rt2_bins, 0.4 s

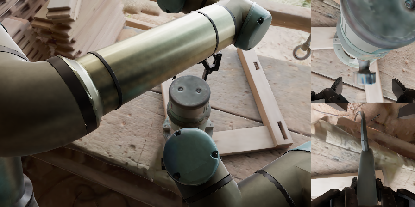R 254 -20 163, 25 -3 -97, -12 99 -6, 35. L 512 4 187, -30 16 -94, -10 98 20, 87. Camera 71 -1 768, 50 14 -85, 14 -99 -8

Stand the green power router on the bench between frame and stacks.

0 126 128 126 128 129 128 254 127 129 124 128 128 128 3
